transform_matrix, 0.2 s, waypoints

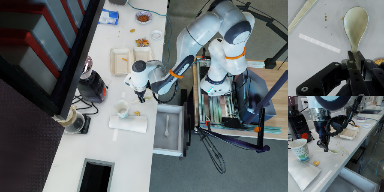R 490 222 51, 1 2 -100, -38 93 1, 10. Camera 407 732 1114, 5 -45 -89, -100 -9 -1
matrix: -0.926 -0.377 0.013 0.490 -0.377 0.926 0.021 0.222 -0.020 0.015 -1.000 0.051; gripper: 0.010

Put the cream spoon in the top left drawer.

matrix: -0.947 -0.322 0.005 0.430 -0.323 0.947 -0.001 0.216 -0.005 -0.003 -1.000 0.061; gripper: 0.000
